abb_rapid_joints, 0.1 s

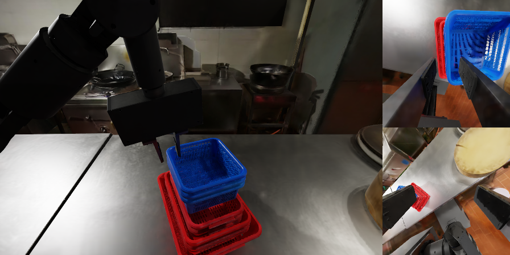R joints 100 49 135 76 133 -109 -120, 255 -480 510, 53 0 -85, -51 -80 -32, 86. L joints -42 104 149 50 78 122 -97, 462 62 319, 21 -6 -98, 33 -93 13, 33. Torso joints 494. Base. Camera 134 -3 580, 86 3 -51, 3 -100 -1
T_ROB_R: MoveAbsJ [100.0,49.1,134.6,76.5,133.0,-108.5,-120.1], vmax, fine, tool0;
T_ROB_R: g_MoveTo 86.0;
T_ROB_L: MoveAbsJ [-42.4,104.4,148.7,49.8,78.1,121.9,-97.2], vmax, fine, tool0;
T_ROB_L: g_MoveTo 32.6;
Set_torso [494.0];
Set_base [0.0,0.0,0.0];

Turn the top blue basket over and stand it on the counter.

T_ROB_L: MoveAbsJ [-42.6,105.6,149.1,47.3,78.0,121.5,-97.3], vmax, fine, tool0;
T_ROB_L: g_MoveTo 30.5;
Set_base [-0.1,-0.1,0.0];
